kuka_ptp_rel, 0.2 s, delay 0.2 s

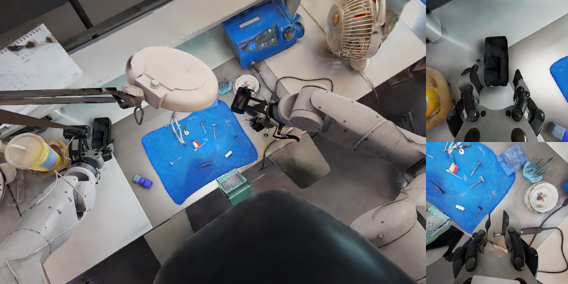R joints -77 -24 73 -117 -28 -4 58, 410 -269 77, 45 33 -83, 60 -80 0, 25. L joints 167 69 -118 -71 -35 -1 15, 606 166 22, 66 -39 -64, -50 -86 0, 71. Camera 189 -2 935, 24 -15 -96, -53 -85 0

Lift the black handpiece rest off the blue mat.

R: GRIP(72.4)
L: PTP_REL {A1 -0.01, A2 -0.03, A3 -0.07, A4 -0.17, A5 -0.14, A6 0.11, A7 -0.02}
L: GRIP(13.1)
